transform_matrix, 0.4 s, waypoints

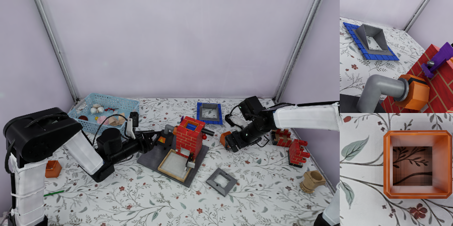R 359 -240 61, 36 20 -91, 46 -89 -1, 84. L 351 85 127, 65 -76 -6, -63 -57 53, 49. Camera -184 17 678, 77 1 -64, 1 -100 -1
right matrix: 0.814 0.458 0.357 0.359 0.414 -0.889 0.195 -0.240 0.406 -0.011 -0.914 0.061; gripper: 0.084
left matrix: 0.437 -0.626 0.646 0.351 0.308 -0.571 -0.761 0.085 0.845 0.531 -0.056 0.127; gripper: 0.049

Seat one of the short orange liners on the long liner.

right matrix: 0.787 0.427 0.446 0.382 0.370 -0.904 0.213 -0.242 0.495 -0.003 -0.869 0.089; gripper: 0.086
left matrix: 0.436 -0.627 0.646 0.351 0.307 -0.571 -0.761 0.085 0.846 0.530 -0.057 0.127; gripper: 0.050
